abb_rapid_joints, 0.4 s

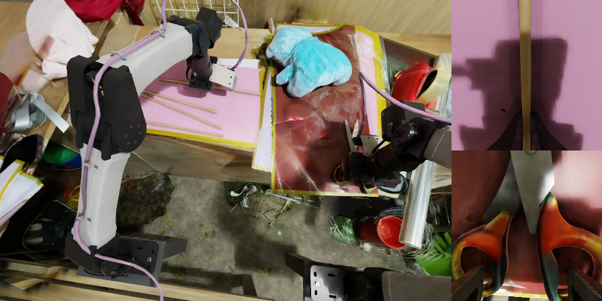R joints -7 98 50 -43 0 -4, 258 -311 24, -1 0 -100, -4 -100 0, 61. L joints -18 144 125 -58 -5 78, 519 129 40, 24 1 -97, -97 10 -24, 5. Camera 87 -12 585, 36 10 -93, 12 -99 -6
T_ROB_R: MoveAbsJ [-6.5,97.6,49.7,-42.9,0.1,-4.1], vmax, fine, tool0;
T_ROB_R: g_MoveTo 61.0;
T_ROB_L: MoveAbsJ [-17.9,144.4,125.0,-57.5,-4.8,78.3], vmax, fine, tool0;
T_ROB_L: g_MoveTo 5.2;

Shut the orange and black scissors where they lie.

T_ROB_R: MoveAbsJ [-6.7,98.0,49.4,-42.0,-0.2,-4.5], vmax, fine, tool0;
T_ROB_R: g_MoveTo 59.6;
T_ROB_L: MoveAbsJ [-17.7,144.1,125.2,-57.0,-4.9,77.5], vmax, fine, tool0;
T_ROB_L: g_MoveTo 0.0;
